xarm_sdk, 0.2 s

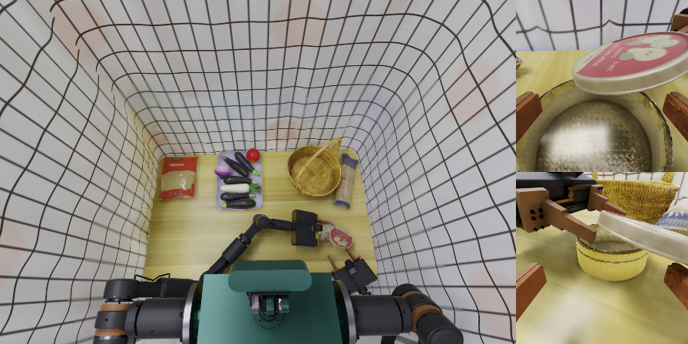R 190 -302 52, 89 41 -21, 42 -91 0, 72. L 280 -262 54, -9 -95 -30, -100 9 1, 72. Camera 68 19 1155, 41 0 -91, -1 -100 -1
right.set_servo_cartesian([190.2, -302.4, 51.6, 179.5, -78.1, 25.4])
right.set_gripper_position(844)
left.set_servo_cartesian([280.0, -262.3, 54.4, 178.5, -72.8, -93.9])
left.set_gripper_position(845)

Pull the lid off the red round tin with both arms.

right.set_servo_cartesian([185.2, -303.3, 57.6, 180.3, -77.3, 24.2])
right.set_gripper_position(849)
left.set_servo_cartesian([279.2, -270.6, 55.8, 179.5, -72.7, -94.8])
left.set_gripper_position(850)
